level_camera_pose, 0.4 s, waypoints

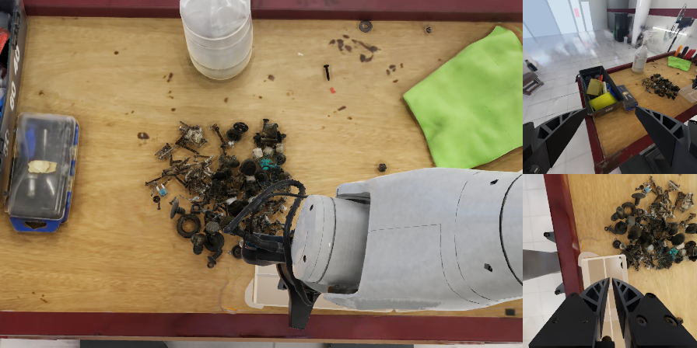R 42 858 115, -19 98 6, 16 -3 99, 6. L -436 685 104, 32 59 75, 91 2 -41, 90. Camera 918, 0 96 26, 100 0 0
R511715279481598506516497599006 L391671276532559575591502459090

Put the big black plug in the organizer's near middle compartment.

R504714286487599500558507581019
